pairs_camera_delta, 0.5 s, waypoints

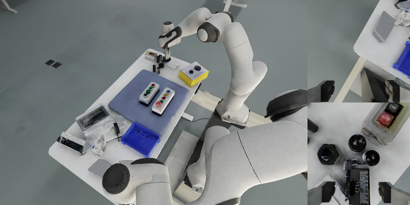R 103 -416 1430, 0 59 80, -14 -80 59, 64. L -91 347 627, 0 58 81, 1 -81 58, 75. Camera 995, 0 -58 -82

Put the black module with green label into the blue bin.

R: position x=+0 y=+17 z=+31 rotation rx=+0.7 ry=-0.1 rz=+0.2 grip=+1 | L: position x=+0 y=+0 z=+0 grip=+2
